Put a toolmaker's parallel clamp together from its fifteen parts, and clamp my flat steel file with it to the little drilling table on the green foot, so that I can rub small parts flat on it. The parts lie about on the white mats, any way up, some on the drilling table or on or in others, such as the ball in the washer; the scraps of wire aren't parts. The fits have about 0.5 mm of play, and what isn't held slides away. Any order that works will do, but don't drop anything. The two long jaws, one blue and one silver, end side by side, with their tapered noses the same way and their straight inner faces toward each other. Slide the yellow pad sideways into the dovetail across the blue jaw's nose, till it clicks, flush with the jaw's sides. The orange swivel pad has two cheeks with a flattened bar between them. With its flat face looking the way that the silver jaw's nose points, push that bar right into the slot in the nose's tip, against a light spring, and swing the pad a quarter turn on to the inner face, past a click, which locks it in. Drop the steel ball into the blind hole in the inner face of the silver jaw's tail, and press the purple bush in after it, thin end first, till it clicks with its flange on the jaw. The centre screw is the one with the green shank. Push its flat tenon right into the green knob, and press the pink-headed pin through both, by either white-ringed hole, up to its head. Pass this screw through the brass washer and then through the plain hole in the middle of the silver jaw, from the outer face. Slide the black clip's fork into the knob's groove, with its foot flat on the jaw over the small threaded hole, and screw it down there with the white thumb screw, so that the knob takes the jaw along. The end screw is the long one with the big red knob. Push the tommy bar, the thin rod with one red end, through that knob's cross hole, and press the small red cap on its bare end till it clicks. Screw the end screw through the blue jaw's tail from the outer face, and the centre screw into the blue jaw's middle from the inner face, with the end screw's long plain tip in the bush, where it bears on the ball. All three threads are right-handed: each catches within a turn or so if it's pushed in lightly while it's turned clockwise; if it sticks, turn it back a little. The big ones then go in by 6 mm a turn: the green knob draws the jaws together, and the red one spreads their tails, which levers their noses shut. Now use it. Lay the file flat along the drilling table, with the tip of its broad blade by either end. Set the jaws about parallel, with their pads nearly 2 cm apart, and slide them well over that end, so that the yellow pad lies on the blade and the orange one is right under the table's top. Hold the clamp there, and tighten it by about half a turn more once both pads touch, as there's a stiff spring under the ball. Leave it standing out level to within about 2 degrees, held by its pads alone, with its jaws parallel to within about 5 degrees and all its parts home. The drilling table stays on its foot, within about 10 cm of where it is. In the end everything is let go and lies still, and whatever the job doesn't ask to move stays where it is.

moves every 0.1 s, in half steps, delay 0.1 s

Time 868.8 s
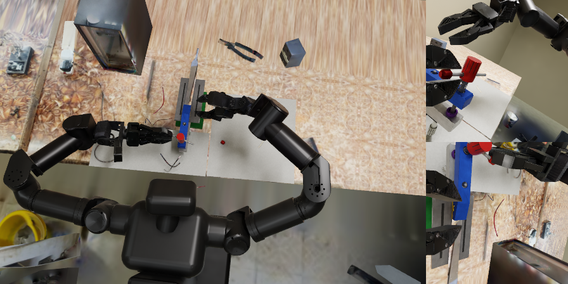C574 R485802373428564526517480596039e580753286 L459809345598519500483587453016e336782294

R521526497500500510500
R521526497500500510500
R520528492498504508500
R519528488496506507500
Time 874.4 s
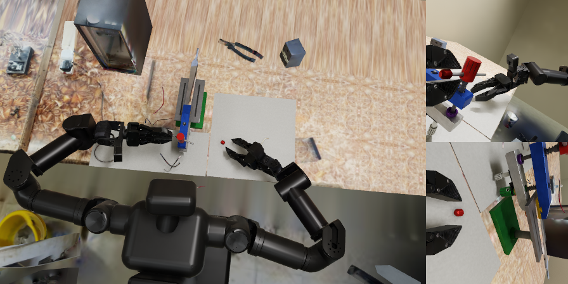C574 R517847347432550554562500578039e592790236 L459809345598519500483587453016e336782294

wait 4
R493506503500500500493
R488510508500500500493
R485512511500498500494
R487512511
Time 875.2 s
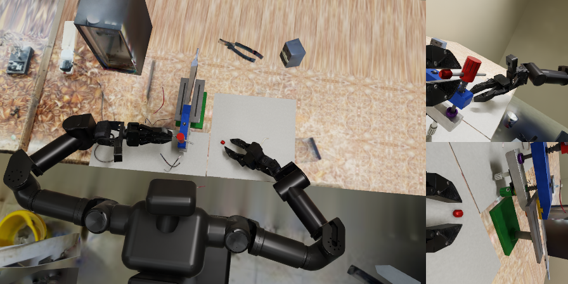C574 R516848348432550554562500578034e592789238 L459809345598519500483587453016e336782294

R490512510
R492510508
R492508506
R492508506
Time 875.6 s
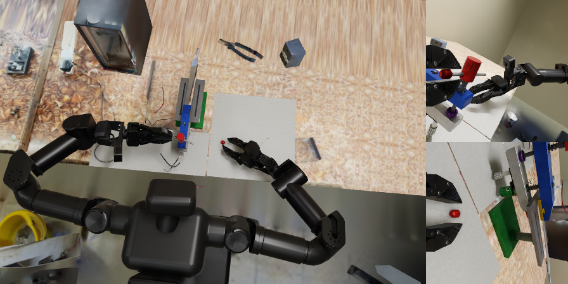C574 R513850350432549554562500579032e593788242 L459809345598519500483587453016e336782294

R494508507500498500500
R494508507
R495508505
R497506503
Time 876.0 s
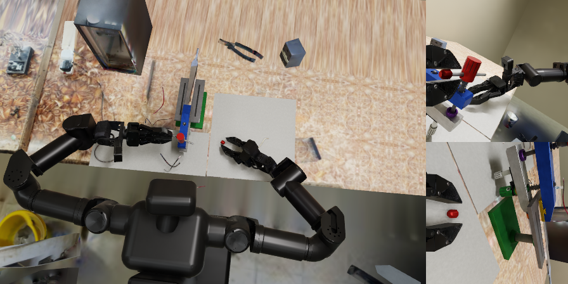C574 R512851351431549553561500579032e593787246 L459809345598519500483587453016e336782294

R499504504
R499504506
R496506507
R494506507
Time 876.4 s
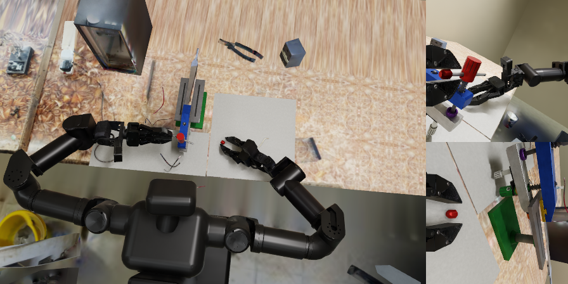C574 R511852351431549553561500579032e594786247 L459809345598519500483587453016e336782294

R497506505
R497504503
R497506505
R494506507
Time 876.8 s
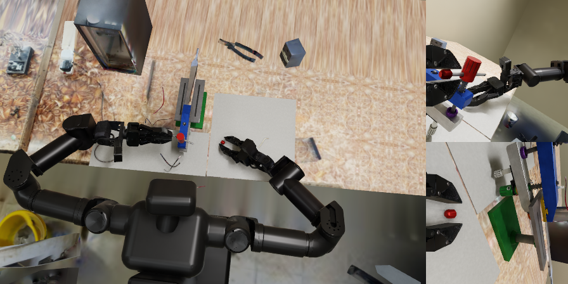C574 R510853352431549553561500579032e594785250 L459809345598519500483587453016e336782294

R497506505
R497504503
R499502504
hold
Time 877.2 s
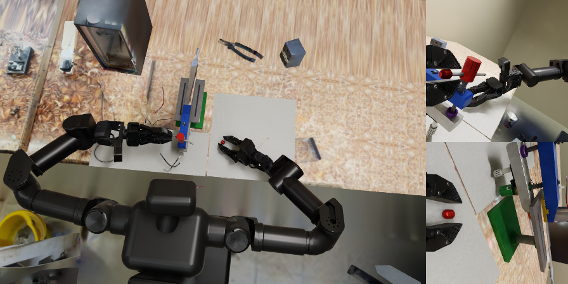C574 R509853353431549553561500579032e594785252 L459809345598519500483587453016e336782294

hold
hold
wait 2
R500500500500500500467
R500500500500500500467
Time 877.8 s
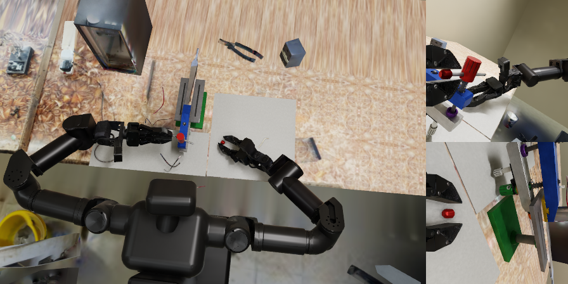C574 R509854353431549553561500579028e594785252 L459809345598519500483587453016e336782294

R500500500500500500477
R500500500500500500485
R500500500500500500485
R500500500500500500485
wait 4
R500454500
R500406500
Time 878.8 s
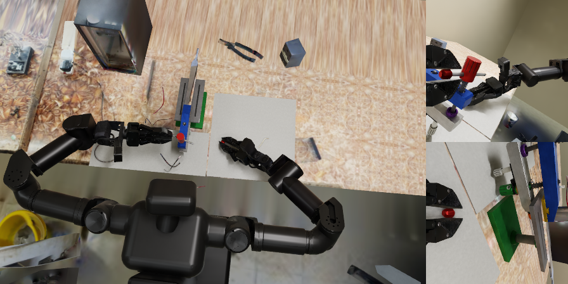C574 R509853353431550553561501579015e594785251 L459809345598519500483587453016e336782294

R488380499492496508490
R479388491480494516490
R478402487476492517490
R477412484476492517490
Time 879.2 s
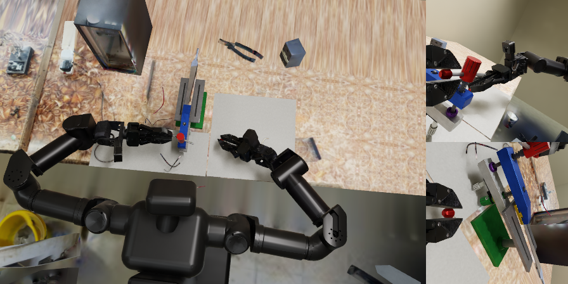C574 R506834350426551544558517579015e594784248 L459809345598519500483587453016e336782294

R479424485474492517490
R479430483474492517490
R479440483474492517490
R479446483471492518490
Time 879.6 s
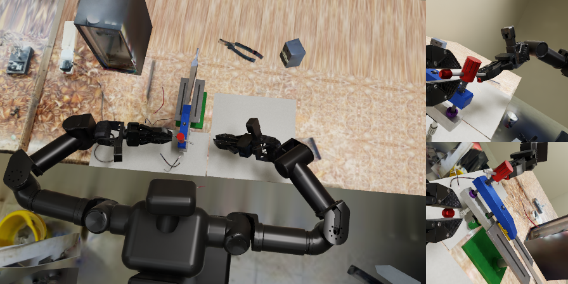C574 R501820345417548528550542576015e594778254 L459809345598519500483587453016e336782294

R479456483469492518490
R478462481471494518490
R478470481471494518490
R478476479469492518490
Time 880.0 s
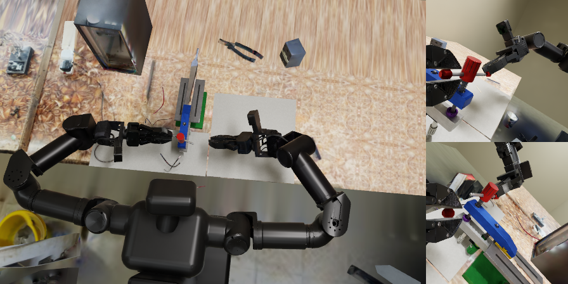C574 R496811340409540514538564566015e593773260 L459809345598519500483587453016e336782294

R484490482474492515490
R487498487481494510490
R488500489484496509490
R490498490484496509490
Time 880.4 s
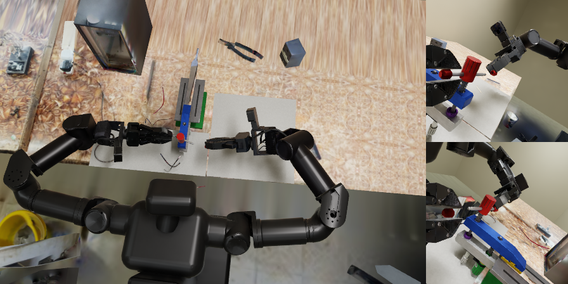C574 R492808337405532503528578556015e592770266 L459809345598519500483587453016e336782294

R494500492488498506490
R493502496495500503490
R490502498496500501490
R488502497496498501490
